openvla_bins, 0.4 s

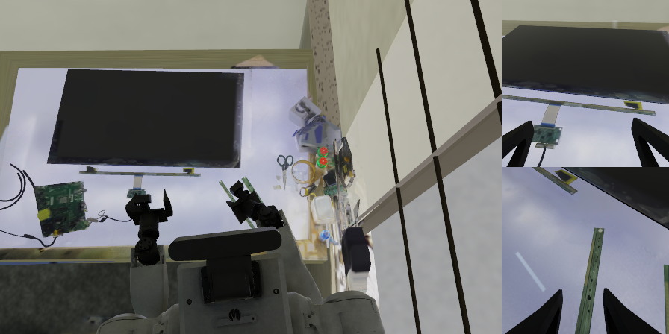R -64 115 1439, -60 -24 76, 70 -62 36, 38. L -323 90 1315, -12 -74 67, 99 -11 6, 89. Camera 1406, -1 -34 -94

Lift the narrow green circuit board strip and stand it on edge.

130 123 128 129 127 129 12 128 128 128 128 128 128 252
